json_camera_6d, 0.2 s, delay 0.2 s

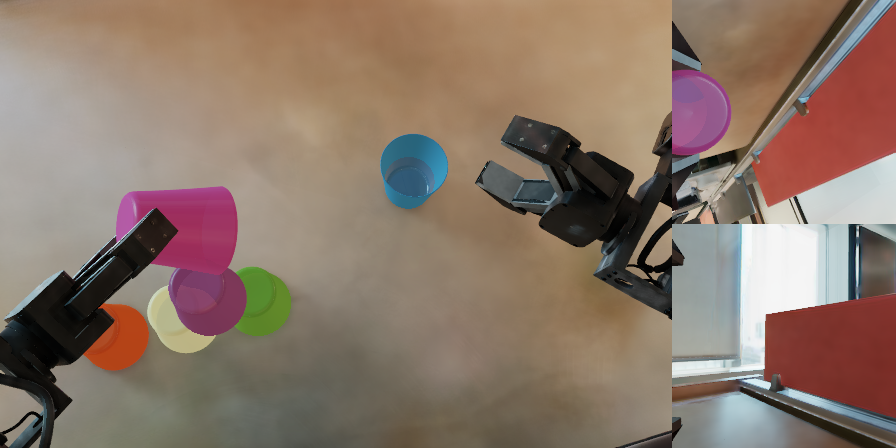R 134 -68 643, -86 -50 13, 0 26 97, 100. L -160 9 603, 55 -66 51, 54 -18 -82, 60. Camera 869, 0 -27 -96
{"right": {"position": [0.134, -0.068, 0.643], "rotation": [0.516, -0.827, 0.223, -0.001, 0.260, 0.966], "gripper": 0.100}, "left": {"position": [-0.160, 0.009, 0.603], "rotation": [-0.636, -0.727, -0.260, 0.540, -0.178, -0.823], "gripper": 0.060}}

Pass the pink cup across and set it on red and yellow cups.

{"right": {"position": [0.142, -0.068, 0.645], "rotation": [0.519, -0.825, 0.225, 0.005, 0.266, 0.964], "gripper": 0.099}, "left": {"position": [-0.201, 0.030, 0.594], "rotation": [-0.230, -0.845, -0.483, 0.878, 0.034, -0.478], "gripper": 0.049}}
